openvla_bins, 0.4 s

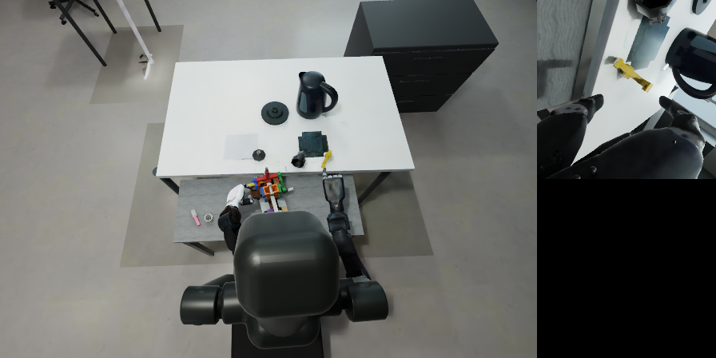R 253 -10 1062, 12 -50 85, -37 -82 -43, 57, tips -1 91 169, -5 167 181, -10 98 117, -31 99 119, -48 100 120. L -72 70 1123, 61 19 77, -24 -88 41, 38, tips -7 107 159, -6 170 168, 8 110 110, 33 113 109, 41 114 111. Camera 1092, -2 -40 -92

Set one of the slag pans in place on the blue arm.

128 128 128 128 128 128 183 128 128 128 128 128 128 128 128 128 128 128 128 128 128 128 130 128 129 128 128 127 0 128 128 128 128 128 128 128 128 128 128 128 128 128 128 128
